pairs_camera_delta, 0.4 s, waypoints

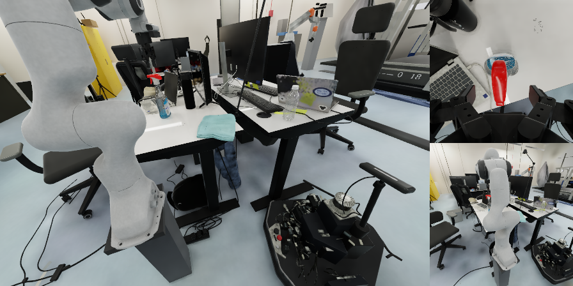R -367 -449 852, 8 81 58, -5 58 -81, 75. Camera 413, -8 -82 -57

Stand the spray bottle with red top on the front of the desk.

position x=+1 y=+19 z=+18 rotation rx=-0.1 ry=-1.3 rz=-0.3 grip=-1
